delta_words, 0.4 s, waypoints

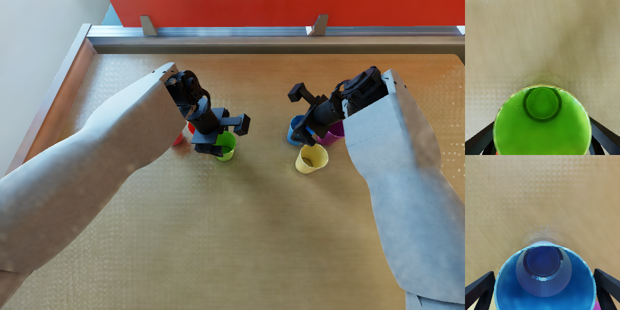R 201 476 294, -27 94 22, 60 -1 80, 89. L -35 471 241, 33 94 -7, -21 0 -98, 75. Base. Camera 549, -1 92 39, 100 1 0

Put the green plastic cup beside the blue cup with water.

R left 2 up 6 near 2 tipaway 0 open 1 L right 2 up 6 near 2 tipaway 0 close 11 B500500500
